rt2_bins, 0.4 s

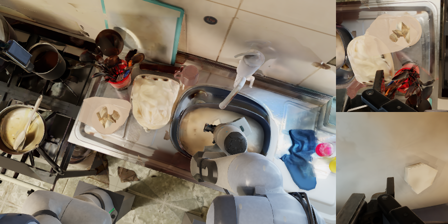R 443 -137 173, 28 7 -96, -3 100 6, 63. L 332 434 694, -10 -23 -97, 0 97 -24, 88. Camera 186 -1 1368, 22 7 -97, 30 -95 0

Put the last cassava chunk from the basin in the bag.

0 132 129 116 128 128 128 71 128 128 128 128 128 128 0
